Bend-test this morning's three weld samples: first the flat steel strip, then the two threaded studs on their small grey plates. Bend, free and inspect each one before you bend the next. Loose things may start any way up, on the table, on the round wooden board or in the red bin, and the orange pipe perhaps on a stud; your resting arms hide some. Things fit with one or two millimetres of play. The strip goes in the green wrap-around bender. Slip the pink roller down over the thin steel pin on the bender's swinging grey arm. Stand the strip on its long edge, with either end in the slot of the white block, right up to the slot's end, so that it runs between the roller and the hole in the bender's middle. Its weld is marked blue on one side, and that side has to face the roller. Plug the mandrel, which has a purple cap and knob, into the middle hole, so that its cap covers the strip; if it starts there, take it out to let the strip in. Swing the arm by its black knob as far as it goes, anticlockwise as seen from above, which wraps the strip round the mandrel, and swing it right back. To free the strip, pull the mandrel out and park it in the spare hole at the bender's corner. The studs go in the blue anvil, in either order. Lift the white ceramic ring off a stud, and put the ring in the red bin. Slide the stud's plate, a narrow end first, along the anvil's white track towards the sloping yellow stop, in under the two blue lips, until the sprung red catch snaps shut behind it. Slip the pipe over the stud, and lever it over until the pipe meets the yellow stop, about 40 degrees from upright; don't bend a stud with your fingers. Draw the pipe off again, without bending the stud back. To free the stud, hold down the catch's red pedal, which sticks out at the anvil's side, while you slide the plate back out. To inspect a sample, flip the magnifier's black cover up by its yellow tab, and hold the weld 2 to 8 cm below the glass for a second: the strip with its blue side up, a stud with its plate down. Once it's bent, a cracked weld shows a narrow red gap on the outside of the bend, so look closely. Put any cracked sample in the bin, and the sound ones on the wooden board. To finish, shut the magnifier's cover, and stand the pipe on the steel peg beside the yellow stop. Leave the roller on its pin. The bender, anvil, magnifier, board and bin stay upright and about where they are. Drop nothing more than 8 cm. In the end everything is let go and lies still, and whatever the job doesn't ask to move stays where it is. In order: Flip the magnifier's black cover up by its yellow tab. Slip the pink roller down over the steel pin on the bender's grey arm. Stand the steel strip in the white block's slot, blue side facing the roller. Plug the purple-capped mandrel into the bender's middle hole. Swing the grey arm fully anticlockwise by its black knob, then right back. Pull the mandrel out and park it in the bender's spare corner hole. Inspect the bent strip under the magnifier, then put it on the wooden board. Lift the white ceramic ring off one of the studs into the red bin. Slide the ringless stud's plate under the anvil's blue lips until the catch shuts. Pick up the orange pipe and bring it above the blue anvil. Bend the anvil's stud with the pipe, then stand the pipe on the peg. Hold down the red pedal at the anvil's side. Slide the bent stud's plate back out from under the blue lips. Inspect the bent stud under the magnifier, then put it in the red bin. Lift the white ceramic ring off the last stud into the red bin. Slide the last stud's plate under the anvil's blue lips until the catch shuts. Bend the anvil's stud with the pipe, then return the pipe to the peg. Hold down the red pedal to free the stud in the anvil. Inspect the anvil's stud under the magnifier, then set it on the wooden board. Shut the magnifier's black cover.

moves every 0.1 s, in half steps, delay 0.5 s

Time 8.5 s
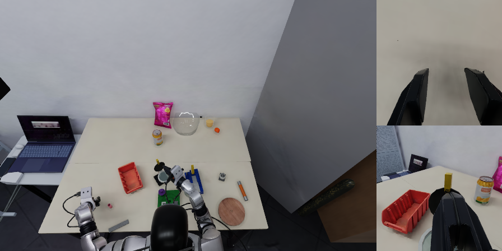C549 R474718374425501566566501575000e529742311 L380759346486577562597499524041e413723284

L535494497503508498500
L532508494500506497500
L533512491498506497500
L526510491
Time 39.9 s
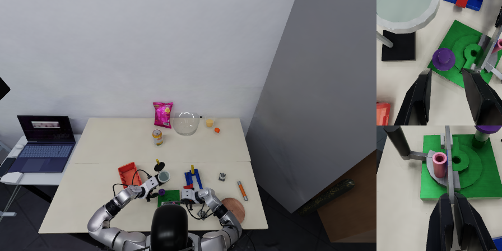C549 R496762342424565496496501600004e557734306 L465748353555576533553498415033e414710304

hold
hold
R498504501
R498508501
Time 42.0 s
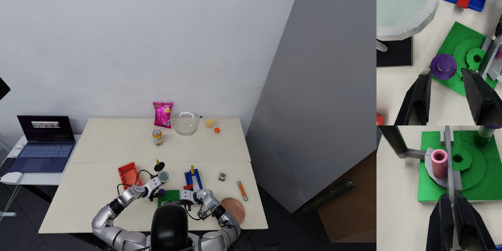C549 R494765342425566497496500600004e556735306 L469754355556576533553497415033e417715306

L504500502501500502467
R500500500500500500515 L506500501501500502481
R500500500500500500515 L504500499500502500484
R500500500499502498511 L504500499500502500484
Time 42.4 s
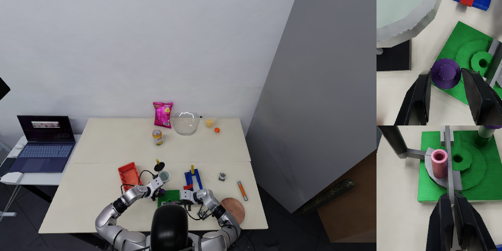C549 R494765342425566497496500600004e556735306 L470757356555576533553498415033e418717308

L504500499500502500484
R513482501 L503482500
R526462501 L503462500
R527442493500492500521 L500448497500498497490
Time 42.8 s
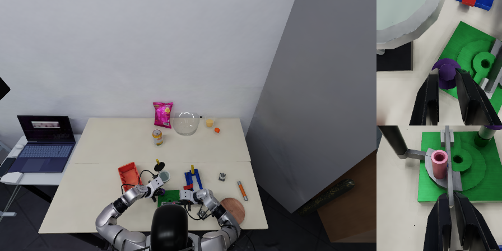C549 R494764342424565497495500600012e556735306 L470757357555577534554499416017e419717308

R521434487500484500521 L496442495500496493490
R489446468500476503511 L513460478501504492490
R467464455498474501500 L530478463504512492490
R456478450498476501500 L541488458504516492490
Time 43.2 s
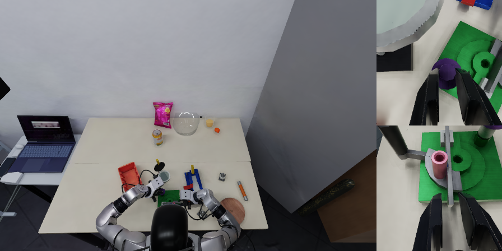C549 R496762342425566497496501600018e557733306 L470755357554577533553500415017e418716309

R472490466497486500500 L527492473504510495490
R477502475497490500500 L523496481500510497490
R476506481499490498500 L521504482498510501490
R473506480499490498500 L521506482495510504490
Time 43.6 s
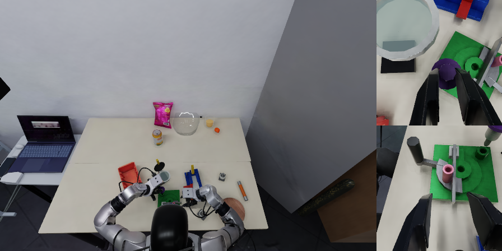C549 R495752338425565488484500599039e559730308 L472748354557575533551499414017e418714309

R477508485500494497500 L518508484496508505490
R482508489500496497500 L514508485496506505490
R487506492502496499500 L511508487495506504490
R488506494 L509506489497506502490
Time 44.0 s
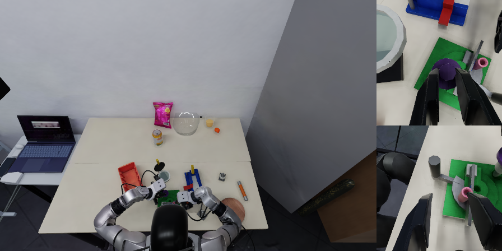C549 R490751331426564479474501597039e556731311 L477747350561573531545500411017e418715309

R488504494502496499500 L510506490497506502490
R488504494 L509504491498504504490
R490504497500496497500 L509504491
R494504499 L502504493
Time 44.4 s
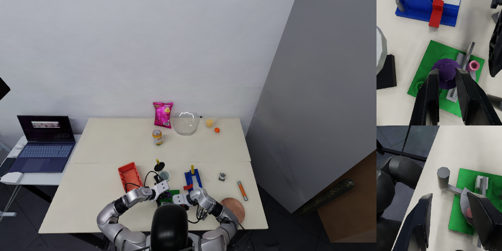C549 R486752328427563476470502596039e554731312 L480748348560575528541500409017e420715311

R498504504 L502502493
R501504504 L499502496
R502502506 L499502496
R501502504
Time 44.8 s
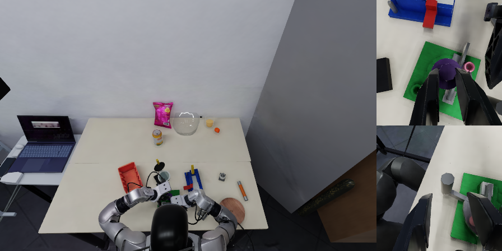C549 R484752327427563474468502595039e553732312 L482749347560576525539500408017e421715312

R501502504
R501502504
hold
hold
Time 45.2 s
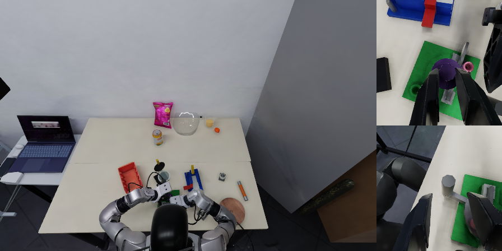C549 R483752326428563473467503594039e552732313 L482749347559576525538501408017e421716313

hold
hold
L500506497497502500490
L500512497
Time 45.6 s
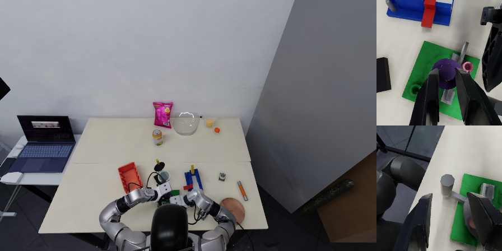C549 R483753327428564473467502594039e552732313 L482749347559577525538500408017e421716313

L500510500
L496510505
L496510505
L496512505
L498510507
L499512506
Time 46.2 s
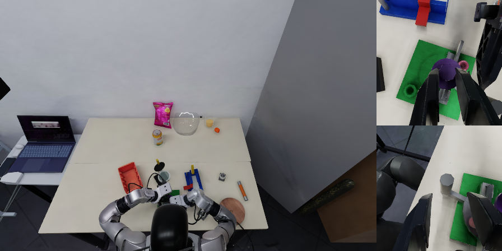C549 R483753327428564474467502594039e552732313 L482750345560577522537497407017e421716312

L500516507
L498522504
L496526501
L494524499
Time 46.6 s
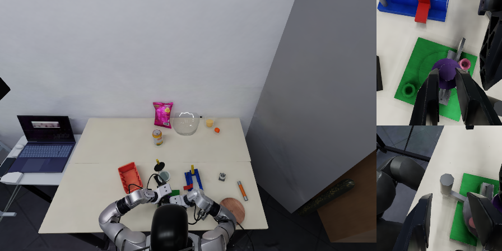C549 R483753327428564474467502594039e552732313 L482752345560577522537498407017e421717311

L492530496495498506490
L500500500500500500490
L500500500
L497502500
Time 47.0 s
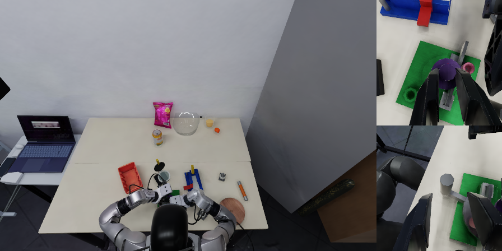C549 R483753327428564474467502594039e552732313 L483752347562574524537500407017e421718311

L496506498
L496506498
L493500498
L492496496
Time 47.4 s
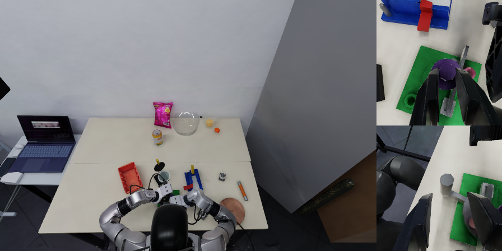C549 R483753327428564474467502594039e552732313 L484752347564573525536500407017e421718311

L487496492496500505490
L485496493495500506490
L489496495
L494494499
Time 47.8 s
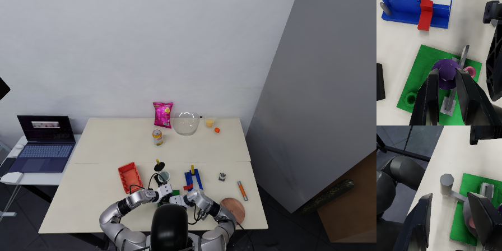C549 R483753327428564474467502594039e552732313 L484752347563574525536500407017e421718311

L494498499500500503490
L496504498
L499506498
L503512500
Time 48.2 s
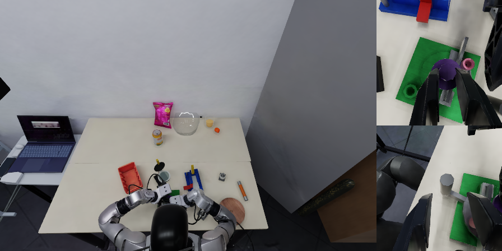C549 R483753327428564474467502594039e552732313 L482753346560576523537499407017e420717311

L504516502
L501522502
L496524501
L496520498
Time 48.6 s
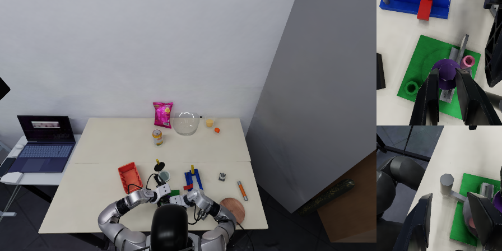C549 R483753327428564474467502594039e552732313 L481752346559577523537499407017e420717311

L496520498
L496522498
L496520498
L496512498
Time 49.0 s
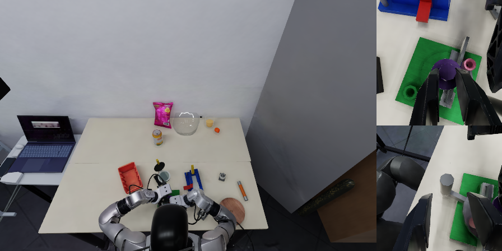C549 R483753327428564474467502594039e552732313 L482754346561576523537499407017e421718311

L496508498
L496508498
L496508498
L496508498
